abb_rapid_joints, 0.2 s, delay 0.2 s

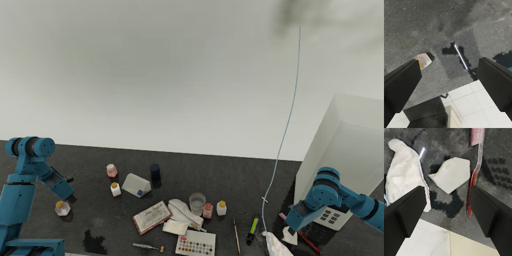R joints 134 -58 36 99 53 -101 -153, 411 -431 83, 0 -1 -100, 39 -92 1, 50. L joints -121 -88 93 -99 -6 121 30, 533 476 163, 16 -4 -99, -56 -83 -5, 64. Torso joints 287. Base. Camera 51 1 802, 83 -4 -55, -4 -100 1
T_ROB_R: MoveAbsJ [134.0,-57.5,36.3,98.6,53.1,-101.3,-153.3], vmax, fine, tool0;
T_ROB_R: g_MoveTo 50.2;
T_ROB_L: MoveAbsJ [-121.2,-88.3,92.5,-98.6,-5.7,120.6,29.5], vmax, fine, tool0;
T_ROB_L: g_MoveTo 64.1;
Set_torso [287.4];
Set_base [0.0,0.0,0.0];

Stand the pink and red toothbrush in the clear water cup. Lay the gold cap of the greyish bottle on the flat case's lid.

T_ROB_R: g_MoveTo 49.6;
Set_base [3.3,-1.9,0.1];
